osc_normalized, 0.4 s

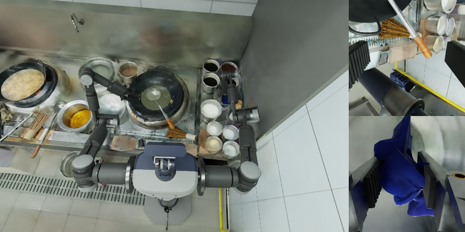R 719 -451 92, 10 -26 -96, 4 -96 27, 31. L 492 217 366, -2 -69 -72, -3 -72 69, 73. Camera -173 -29 1378, 48 0 -88, 3 -100 2

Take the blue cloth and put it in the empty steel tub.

[-0.020, 0.034, -0.061, 0.000, 0.000, 0.000, 1.00, 0.000, 0.000, 0.000, 0.000, 0.000, 0.000, -1.00]
